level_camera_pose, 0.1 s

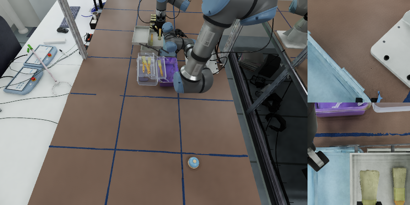R 69 857 1256, 0 100 0, -100 0 6, 21. L 208 953 1166, 33 90 29, 67 0 -75, 16. Camera 1009, 2 83 56, 100 -2 0
R517714564500600500400500506021 L552738542533590529567500425016

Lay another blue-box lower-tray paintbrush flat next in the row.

R517712565500600500400500505000 L552738542533590529567500425000
